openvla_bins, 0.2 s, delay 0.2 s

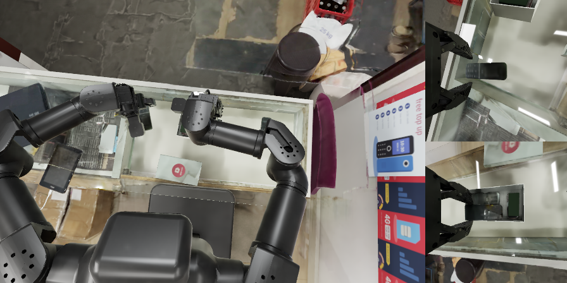R 9 -73 977, 13 18 97, 18 -97 16, 47. L -301 -150 1018, -6 -5 100, -98 21 -5, 66. Camera 1006, 1 -15 -99

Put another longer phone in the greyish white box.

128 128 129 128 127 128 163 128 128 129 128 129 128 87
